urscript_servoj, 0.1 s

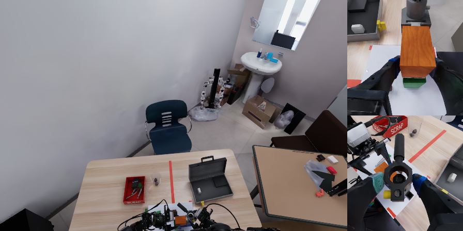R joints -18 80 -54 129 38 -20 11, 164 -83 204, 60 62 -50, 71 -70 -2, 42. L joints -14 -39 63 81 -6 -35 -19, 165 -14 100, 1 -91 -41, -100 -1 0, 38. Camera -103 26 1256, 70 -5 -71, -8 -100 -1
servoj([-0.3096, 1.3940, -0.9382, 2.2578, 0.6663, -0.3559, 0.1961]) # right
rq_move(141) # right
servoj([-0.2530, -0.6770, 1.1065, 1.4178, -0.1126, -0.6153, -0.3342]) # left
rq_move(152) # left

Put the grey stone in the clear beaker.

servoj([-0.3081, 1.3697, -0.9435, 2.2287, 0.6502, -0.3467, 0.2058]) # right
rq_move(177) # right
rq_move(190) # left
